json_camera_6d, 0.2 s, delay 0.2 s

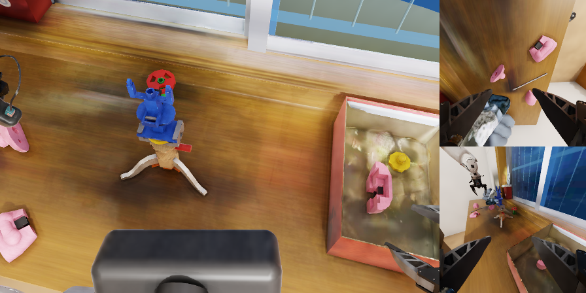R 288 132 625, -70 -37 62, 67 -62 39, 81. L -435 -37 744, -34 35 87, -31 83 -46, 82. Camera 854, -1 -49 -87
{"right": {"position": [0.288, 0.132, 0.625], "rotation": [-0.241, -0.691, -0.682, 0.675, -0.624, 0.394], "gripper": 0.081}, "left": {"position": [-0.435, -0.037, 0.744], "rotation": [0.890, 0.423, 0.172, -0.308, 0.835, -0.456], "gripper": 0.082}}

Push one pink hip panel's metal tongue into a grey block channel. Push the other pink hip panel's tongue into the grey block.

{"right": {"position": [0.309, 0.144, 0.616], "rotation": [-0.233, -0.705, -0.670, 0.711, -0.593, 0.377], "gripper": 0.082}, "left": {"position": [-0.458, -0.031, 0.751], "rotation": [0.890, 0.423, 0.173, -0.309, 0.836, -0.453], "gripper": 0.082}}
